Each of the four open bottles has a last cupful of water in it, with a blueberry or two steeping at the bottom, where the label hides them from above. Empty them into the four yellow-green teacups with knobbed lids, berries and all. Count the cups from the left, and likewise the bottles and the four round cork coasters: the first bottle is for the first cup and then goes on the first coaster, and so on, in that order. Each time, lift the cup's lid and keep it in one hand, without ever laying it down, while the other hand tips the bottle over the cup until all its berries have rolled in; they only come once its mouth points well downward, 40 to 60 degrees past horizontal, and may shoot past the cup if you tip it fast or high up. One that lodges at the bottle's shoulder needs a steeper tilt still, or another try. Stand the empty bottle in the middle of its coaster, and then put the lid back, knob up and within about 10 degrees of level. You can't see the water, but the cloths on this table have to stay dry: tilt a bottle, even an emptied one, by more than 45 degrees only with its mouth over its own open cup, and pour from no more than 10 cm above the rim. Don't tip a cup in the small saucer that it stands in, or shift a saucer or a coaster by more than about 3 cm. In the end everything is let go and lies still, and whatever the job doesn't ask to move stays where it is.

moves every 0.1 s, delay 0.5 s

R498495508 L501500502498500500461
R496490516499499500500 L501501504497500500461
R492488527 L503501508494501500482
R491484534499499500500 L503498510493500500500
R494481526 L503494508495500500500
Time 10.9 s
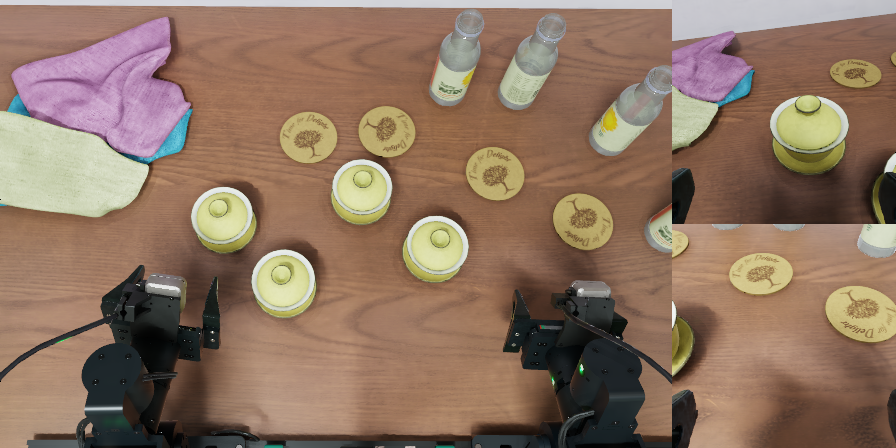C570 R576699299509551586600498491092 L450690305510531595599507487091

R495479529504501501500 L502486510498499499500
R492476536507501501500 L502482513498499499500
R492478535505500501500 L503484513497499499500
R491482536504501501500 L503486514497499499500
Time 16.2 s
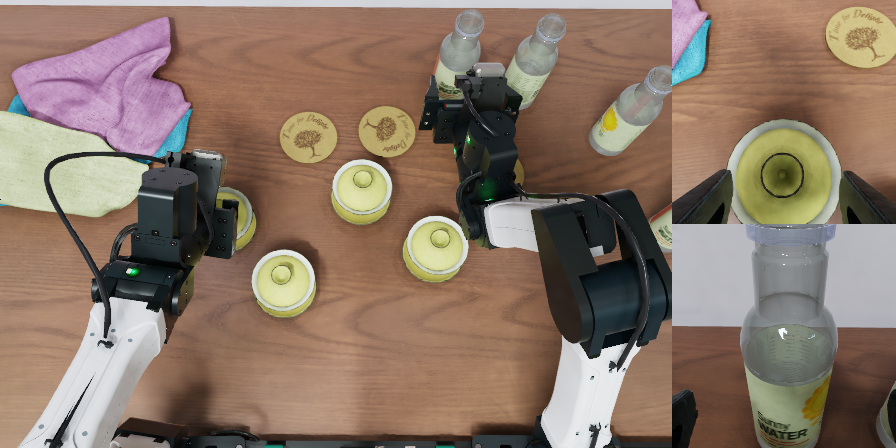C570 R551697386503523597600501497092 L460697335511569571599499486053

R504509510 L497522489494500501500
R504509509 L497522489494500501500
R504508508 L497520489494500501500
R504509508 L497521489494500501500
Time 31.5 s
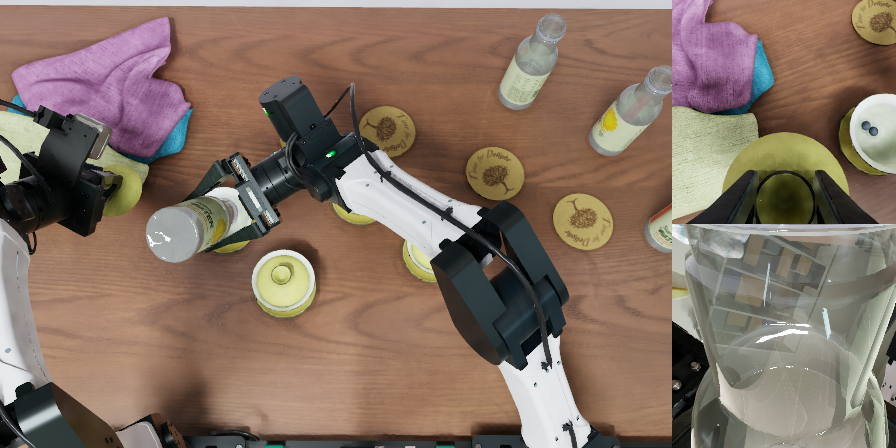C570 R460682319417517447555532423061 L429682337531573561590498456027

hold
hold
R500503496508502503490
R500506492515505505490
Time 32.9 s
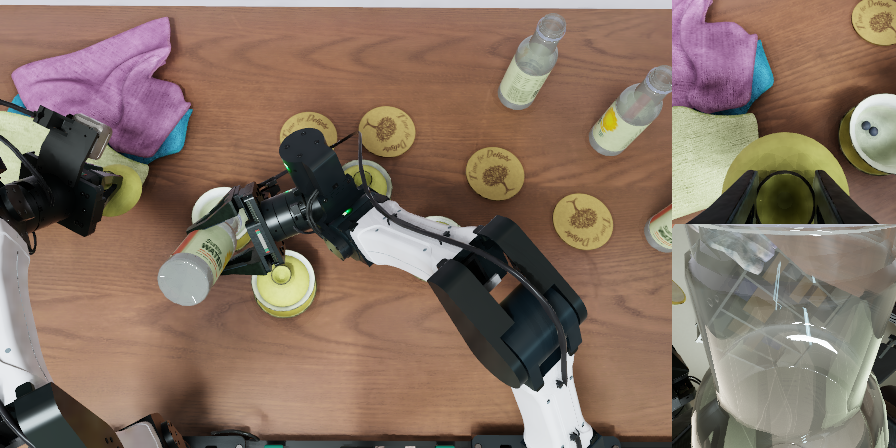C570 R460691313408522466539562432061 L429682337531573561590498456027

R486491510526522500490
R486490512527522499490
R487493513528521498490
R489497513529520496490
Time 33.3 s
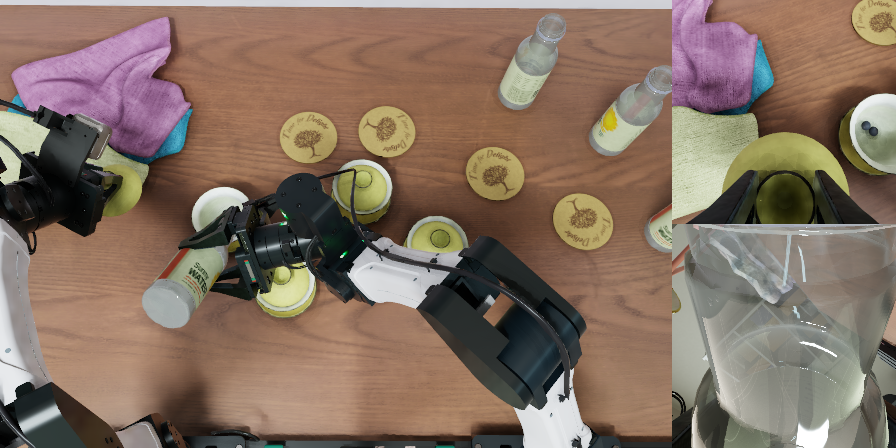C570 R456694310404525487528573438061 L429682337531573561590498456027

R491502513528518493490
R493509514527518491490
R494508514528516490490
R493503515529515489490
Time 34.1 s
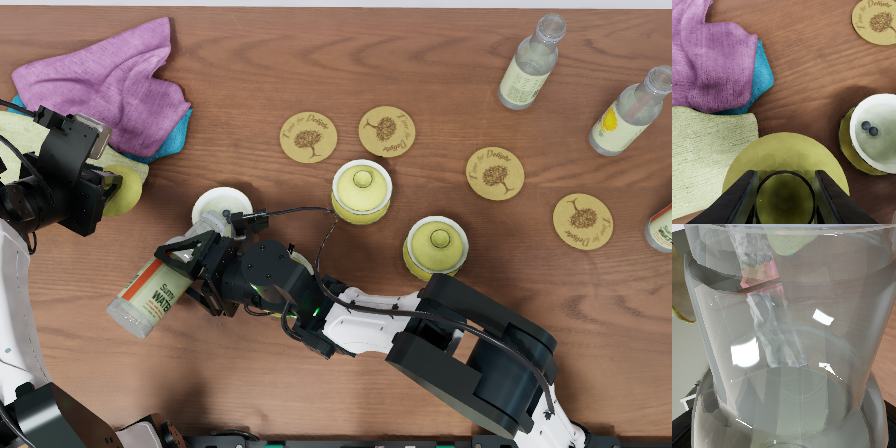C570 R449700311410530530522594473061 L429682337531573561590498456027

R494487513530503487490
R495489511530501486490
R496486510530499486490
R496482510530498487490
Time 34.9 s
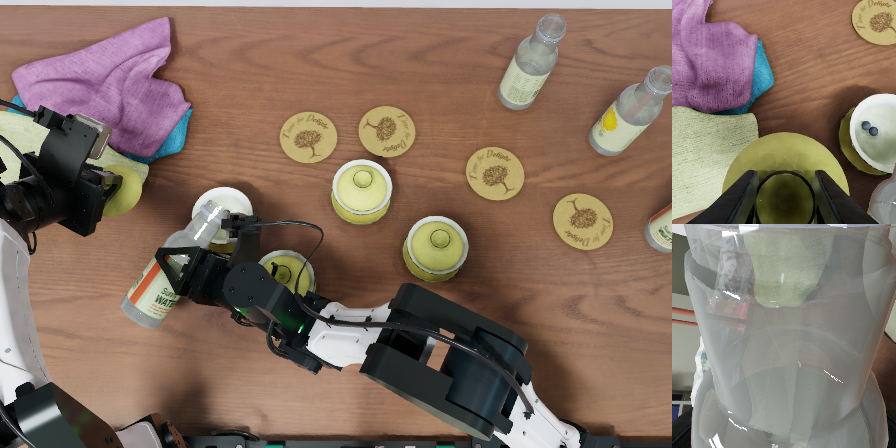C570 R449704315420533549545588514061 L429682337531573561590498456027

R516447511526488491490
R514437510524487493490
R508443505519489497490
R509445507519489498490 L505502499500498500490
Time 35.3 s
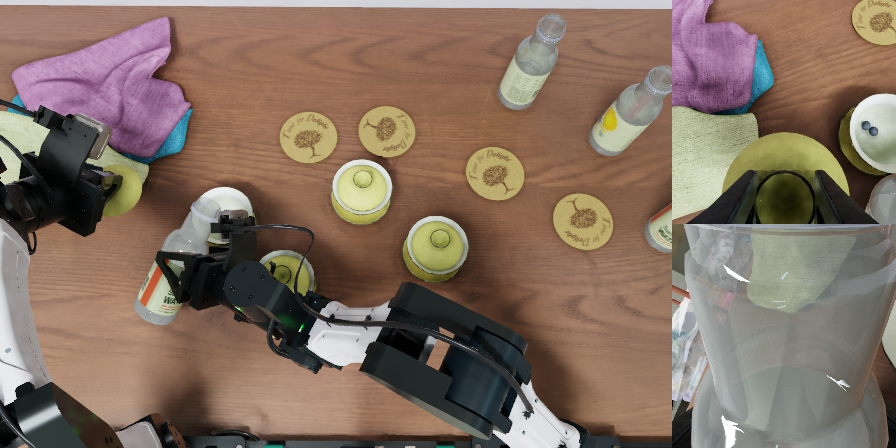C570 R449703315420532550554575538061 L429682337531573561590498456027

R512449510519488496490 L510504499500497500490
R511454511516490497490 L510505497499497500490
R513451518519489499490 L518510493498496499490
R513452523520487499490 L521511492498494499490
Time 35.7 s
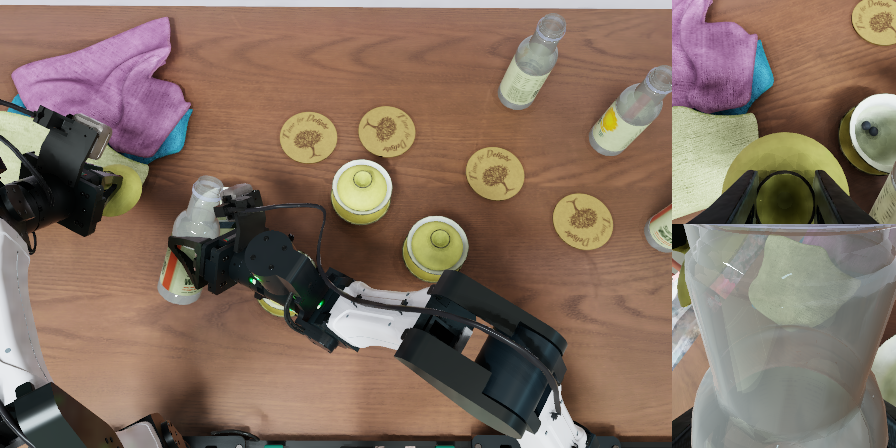C570 R455693320418531548555561556061 L429682337531573561590498456027

R513453525520487500490 L522512491497494499490
R516454530521487500490 L522512491497493499490
R516459530522486500490 L521514492497492499490
R517463532523485500490 L523516490497491499490
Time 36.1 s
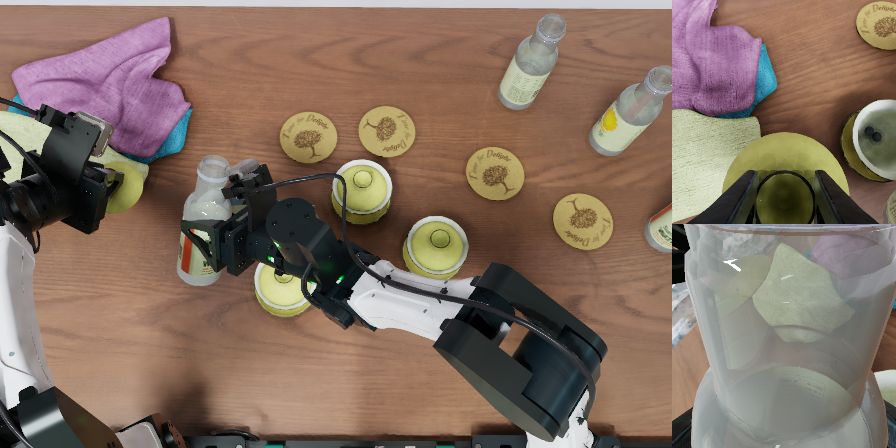C570 R460689324416533543554552566061 L430682338529572563591500458027

R510469522519488500490 L516513491497492499490
R509483521517488499490 L515513491497491499490
R511493523515487498490 L517514492498491500490
R515497529516486498490 L521517490497490500490
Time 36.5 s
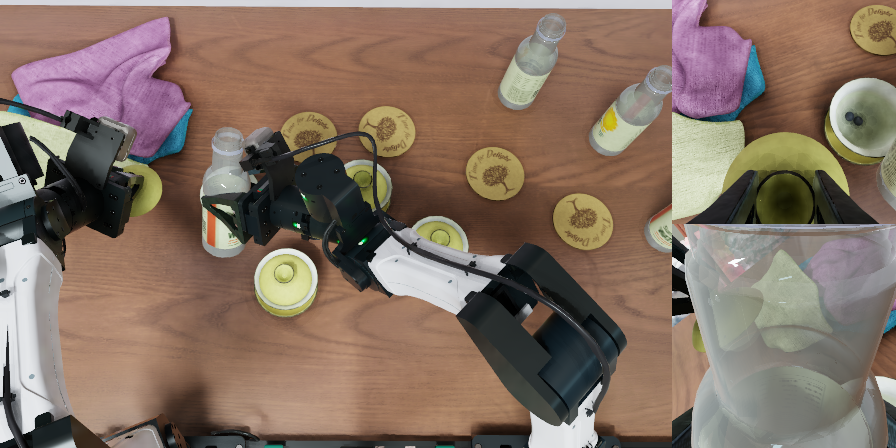C570 R469684335412531536546540579061 L438684337526572564593500462027

R513493524515489499490 L515514490497491499490
R512493522515488499490 L512514491497491499490
R511495523516487500490 L514514491498490500490
R513499527517486500490 L518516490498491500490
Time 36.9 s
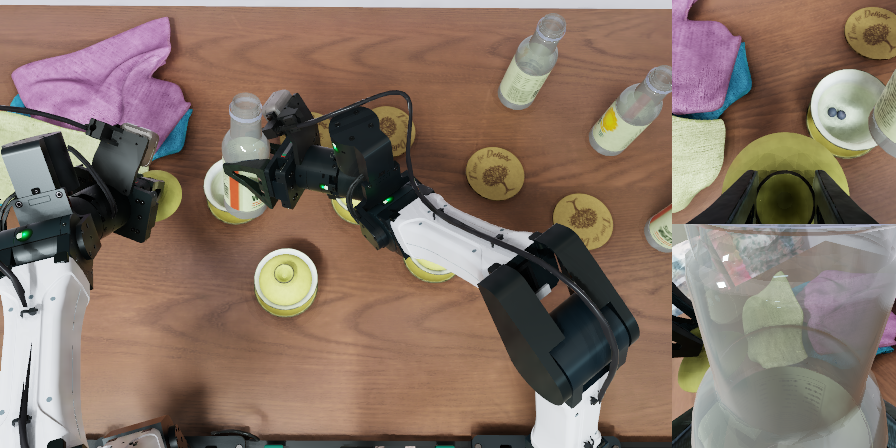C570 R474683344409528530538530587061 L444687336523572566595500468027

R513499522514490500490 L512514491498491500490
R514500521514490500490 L509514491499491500490
R511499521514490501490 L509513492499491501490
R511500522514490501490 L510513491499492501490
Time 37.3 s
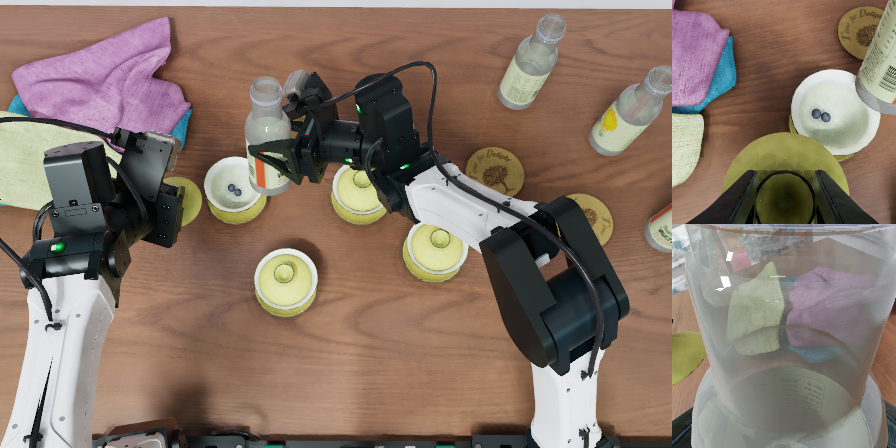C570 R481686353407527524530521593061 L450689334519573566596499473027

R512500520512492501490 L508512492499492501490
R506495512511493501490 L503510492499493501490
R503492510510494502490 L502509493499494501490
R502492509509495502490 L501508494500495501490
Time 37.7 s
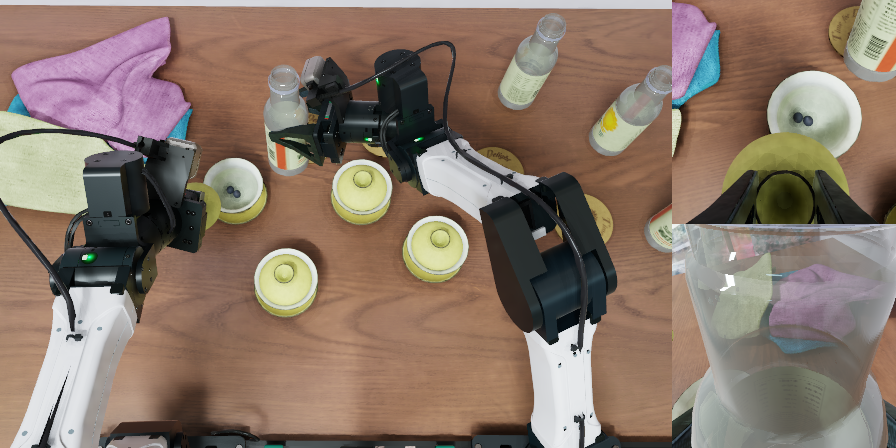C570 R486690360405526520524514596061 L454692333517573567597499477027

R504495511508496502490 L503509493500496501490
R505496511507497501490 L502509493500496501490
R504495510506497501490 L502508493500497501490
R502493509506497501490 L501507493500497501490
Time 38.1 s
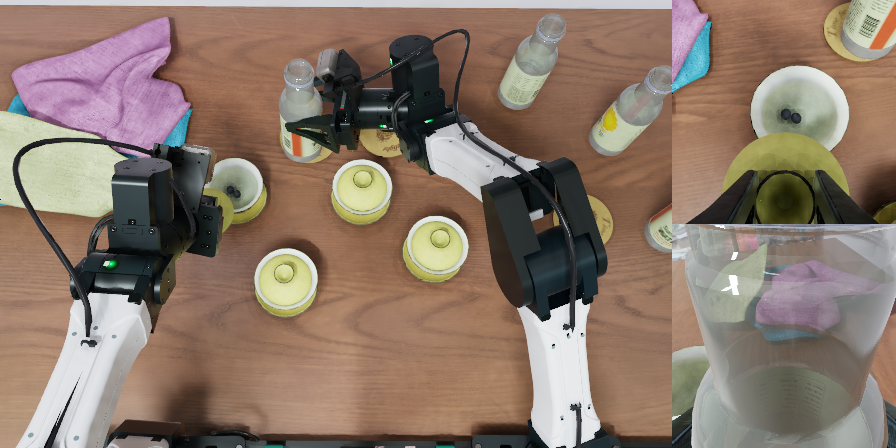C570 R490694365404525516519508598061 L456693332514573567598498482027

R502493509507497501490 L502507493499497501490
R502494509506497501490 L502508493499497501490
R502493508506498501490 L501507494
R501492506505498501490 L500507494
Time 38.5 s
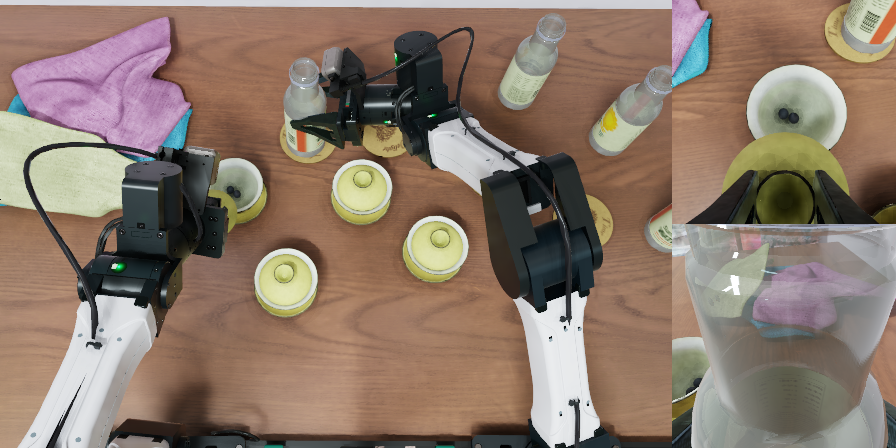C570 R492696367404524514516506598061 L458694331513573568599498484027

R499490504505498501490 L499507494
R498489504505499501490 L499507494
R498489504505499501490 L499507494
R498490504504499501490 L499505495
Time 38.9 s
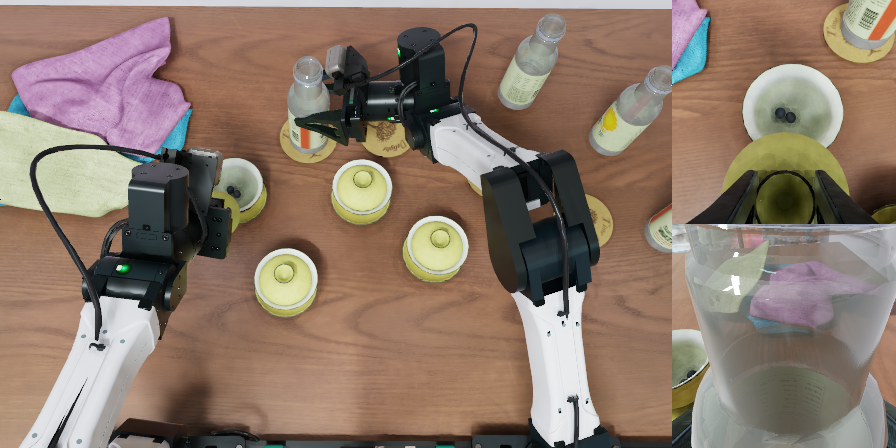C570 R493698369404523513515504599061 L459694331512573568599498485027

R499491504504499501490 L499502498
R499495502
hold
hold
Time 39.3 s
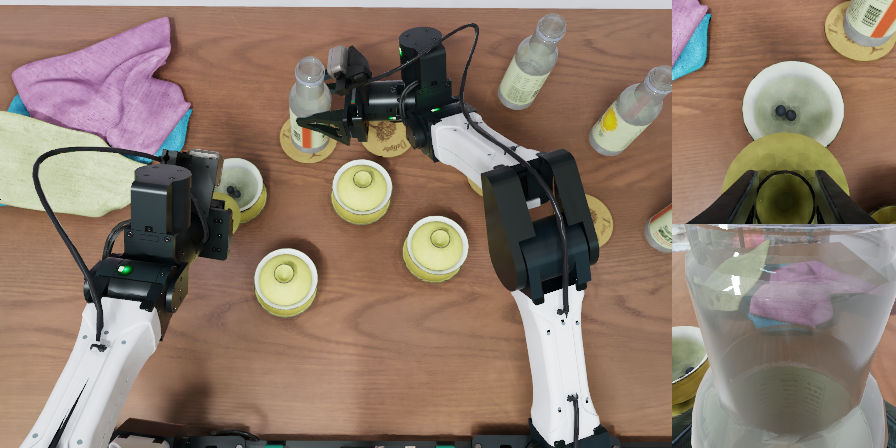C570 R493697369403523513514503599061 L458696330511573567599499486027

hold
hold
hold
R500504500499500500490
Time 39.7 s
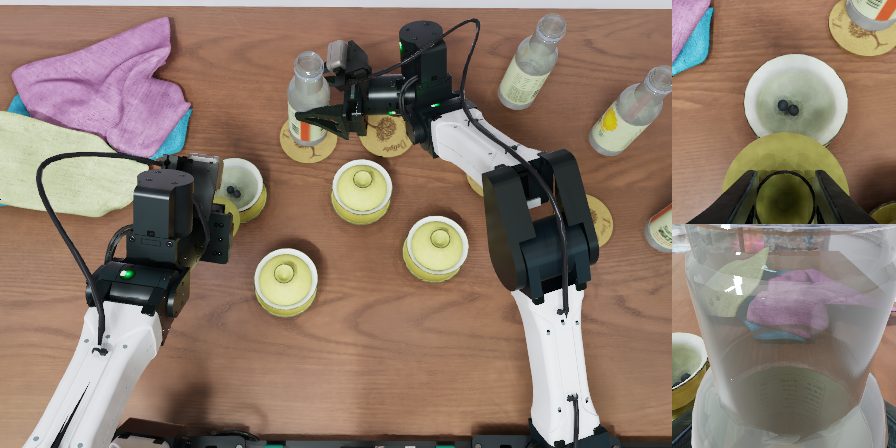C570 R493695370403521513513500599061 L458696330510573567599499487027

R499507500498500499490
R499507499
R500507499
R499506499499500500490
R499508499
R500508499
R500507499499500500490
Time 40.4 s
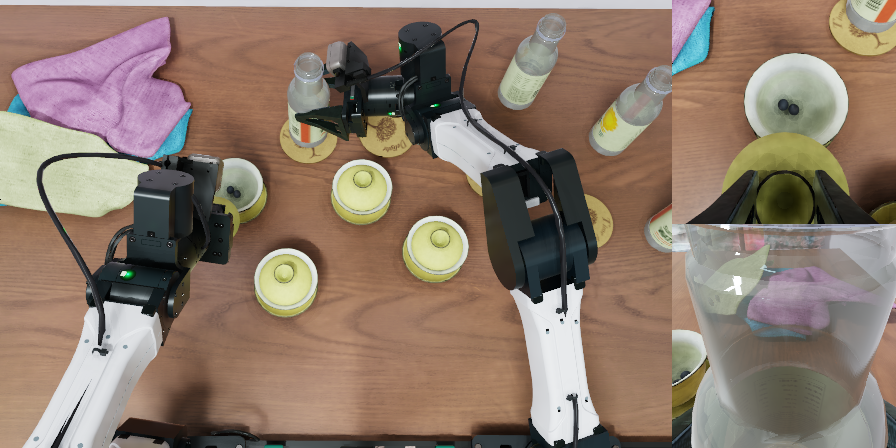C570 R493697370403522512513502599061 L458696330510573567599499487027

R499504499
R499502499
hold
hold
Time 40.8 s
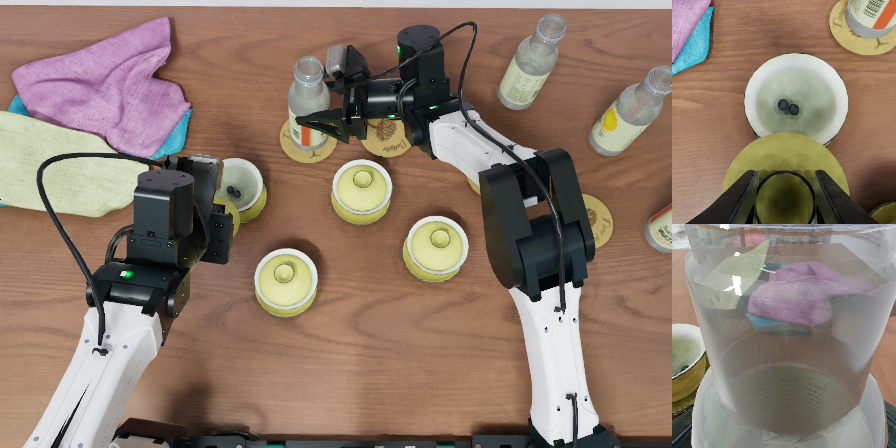C570 R493699369403523512513503599061 L458696330510573567599499487027

hold
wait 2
R500502499
hold
R500502499
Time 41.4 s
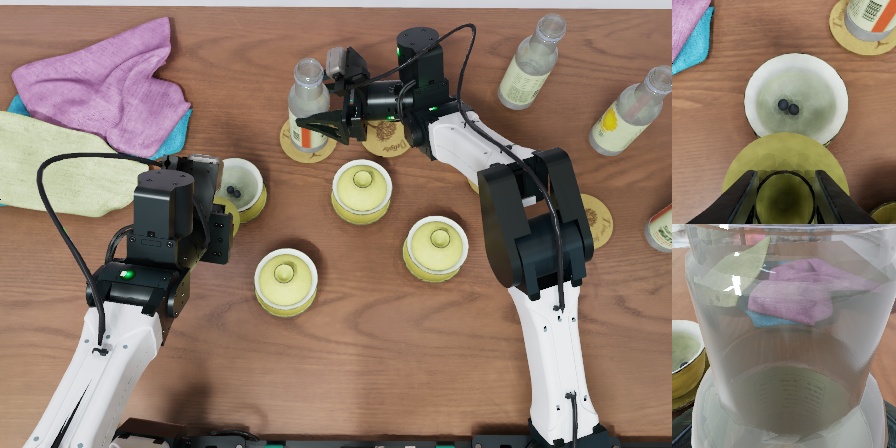C570 R493700369403523512513503599061 L458696330510573567599499487027

R500502499
R500502499
hold
R500501499499500500531 L503502511502500500490
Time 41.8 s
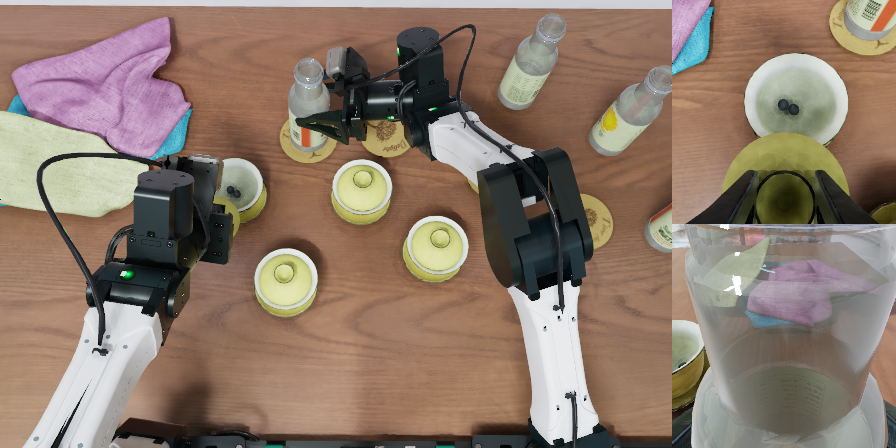C570 R493700370403523512513503599061 L458696330510573567599499487027

R500501499499500500531 L506504522
R501502499499500499518 L509511531501500500490
R501501499 L509513537501499500490
R501501499 L506502531503499499490
R513498498 L505499531503498499490
R524495497 L506501533504498499490
R533492497 L505504528502498500490
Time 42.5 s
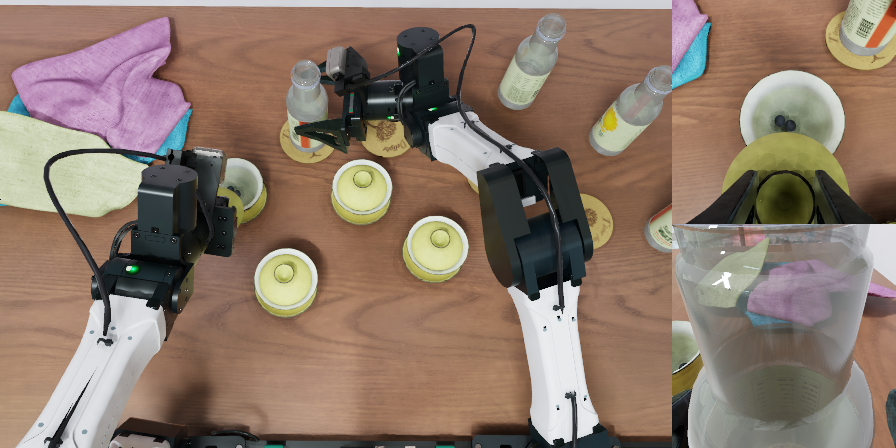C570 R493700370403522512513503599090 L460699334511572568599499485027

R534482499504500501500 L501506516499498501490
R528472499507499501500 L499502510499498501490
R520467497509498502500 L499500510
R515466497510498502500 L499500509499498500490
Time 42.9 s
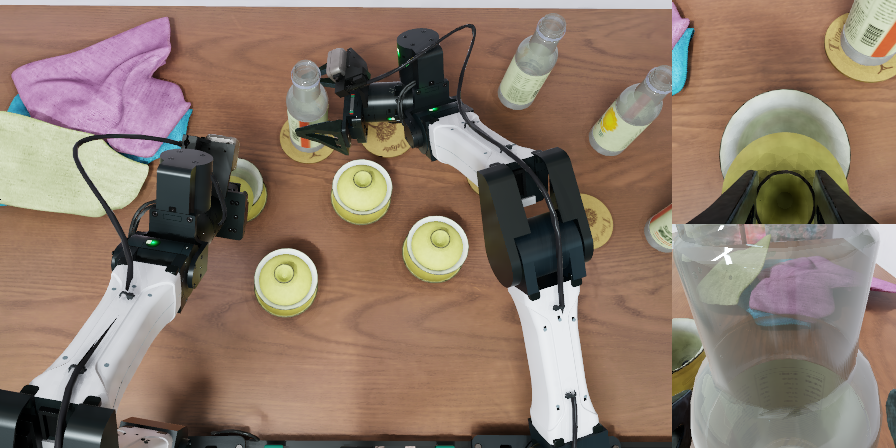C570 R495703369404524511513507599090 L463702343512570570599499485027

R513470497508498502500 L499500509
R512474498507499501500 L499501508
R511475498507499501500 L499501507
R511475498507499501500 L499502507
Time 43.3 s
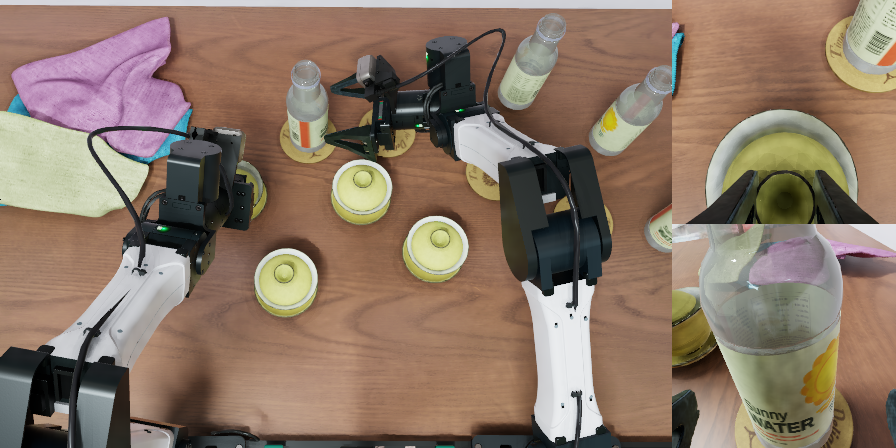C570 R505704369404526512515511598090 L463706345511572569599499485028

R511474498507499501500 L499503507498498500490
R511474498507499501500 L499504506
R508474499507499501500 L499504506
R505475499507499501500 L499504505
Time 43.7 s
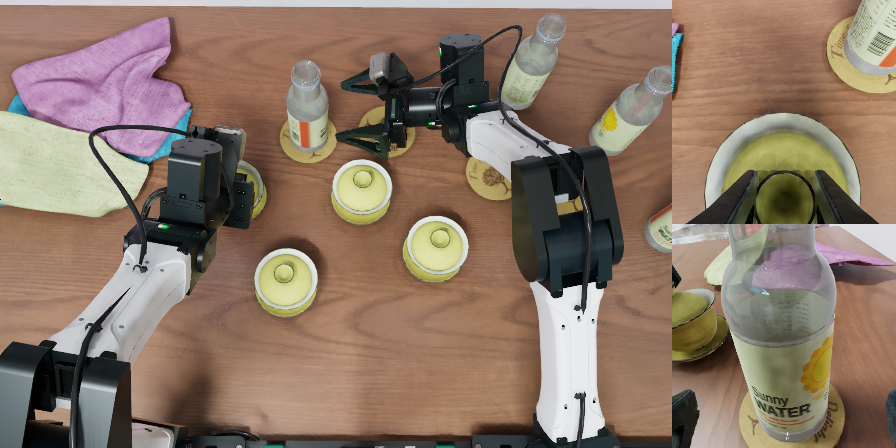C570 R509703368404525511514509599090 L463706345511572569599499485028

R503475499506499501500 L499504505
R502475499506500501500 L499504505
R502475500506500501500 L499504505
R502475500506500501500 L499504503
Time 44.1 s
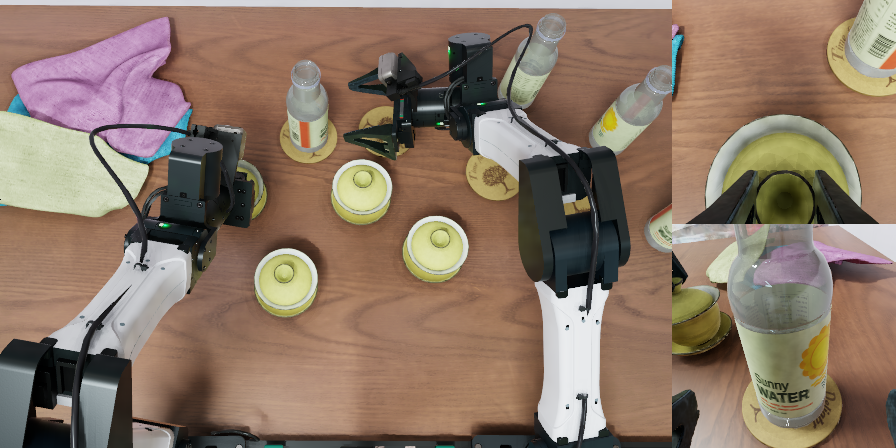C570 R512702368404525511514509599090 L463706346511572569599499485028

R502478501506500501500 L499503500
R502488500504500501500 L499503499
R501498500 L499503498
R500504499 L499503498
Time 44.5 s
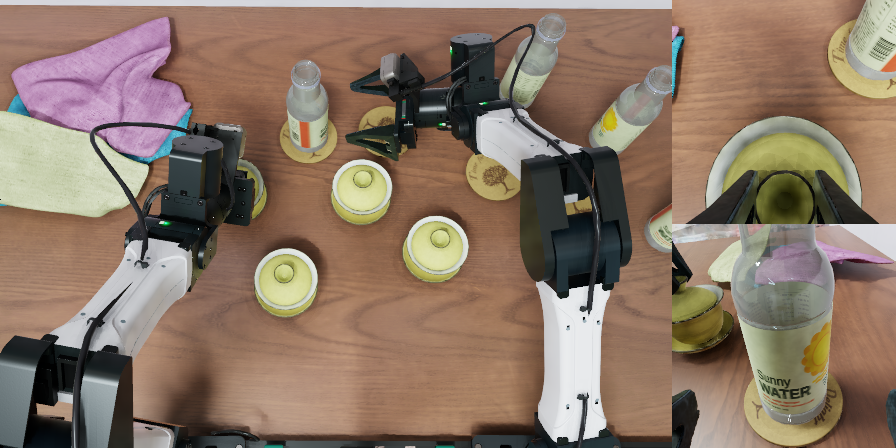C570 R512702367404525511513509599090 L463706347511572569599499486028

R500504500 L499503498
R500503500 L499503498
R500502500 L499503498
R500503500 L499503498
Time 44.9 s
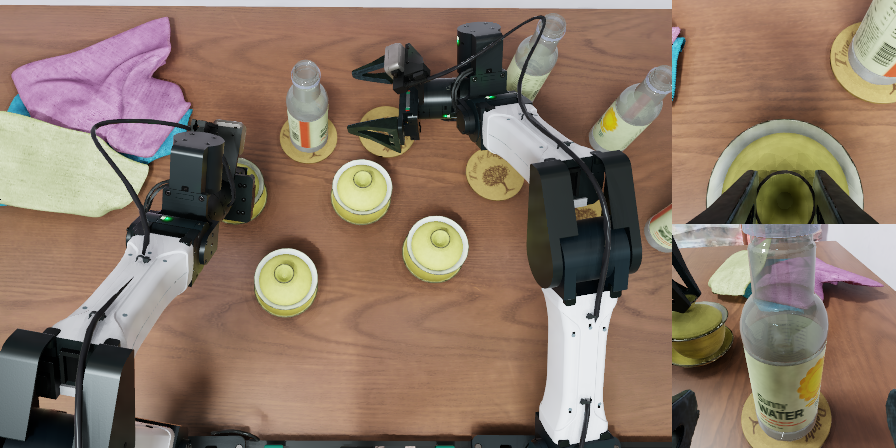C570 R512695368403523512513503599090 L463706347510572569599499487028

R500503500 L499503499
R500502500 L499502499
R500502500 L500502499
R500502500 L500502499
R500502500
